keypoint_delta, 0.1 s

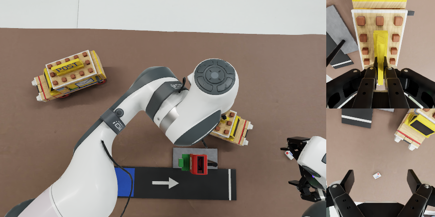R 355 586 -65, 0 100 0, -15 0 99, 87. L 180 672 86, 25 97 -7, 35 -2 94, 11. Camera 878, 2 99 15, 100 -2 0

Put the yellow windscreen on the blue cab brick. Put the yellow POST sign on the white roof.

R500500500501500495499500504 L500501500499499491506499510
